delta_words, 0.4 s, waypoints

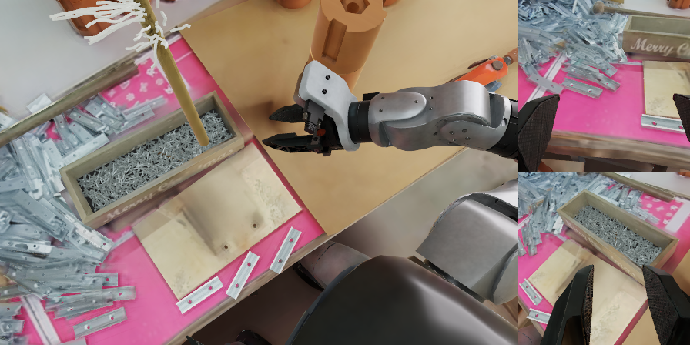R 19 559 214, -87 49 12, 25 21 95, 34. L -117 631 -78, -67 31 68, 71 2 70, 82. Camera 756, 0 96 27, 100 0 0

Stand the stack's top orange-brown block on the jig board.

R right 111 up 100 away 8 tipaway 14 cw 1 tipleft 16 open 1 L right 0
